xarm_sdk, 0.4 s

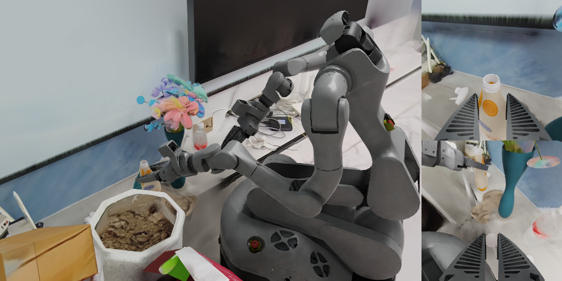R 380 -64 192, 49 43 -76, 64 -77 -2, 25. L 601 187 184, 86 -6 -51, -7 -100 1, 60. Camera -94 1233 1180, 31 -76 -56, -92 -38 0
right.set_servo_cartesian([379.7, -64.2, 191.6, -178.6, -40.3, 39.0])
right.set_gripper_position(175)
left.set_servo_cartesian([601.2, 186.7, 184.3, 179.4, -59.1, -3.3])
left.set_gripper_position(425)

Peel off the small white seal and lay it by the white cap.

right.set_servo_cartesian([385.0, -94.3, 156.9, -178.7, -38.1, 34.5])
right.set_gripper_position(144)
left.set_servo_cartesian([664.6, 214.0, 182.3, 179.4, -58.8, 2.8])
left.set_gripper_position(144)
